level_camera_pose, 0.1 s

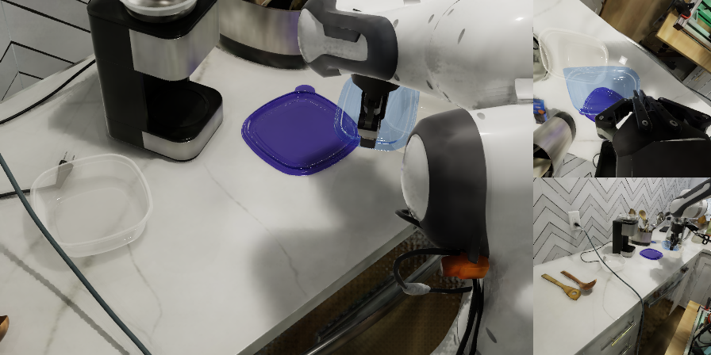R 148 938 962, -1 100 1, -23 1 -97, 9. Camera 1053, 0 73 68, 100 0 0
R537735491499600501477501403009

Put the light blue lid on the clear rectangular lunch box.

R544732498500600500467500406000
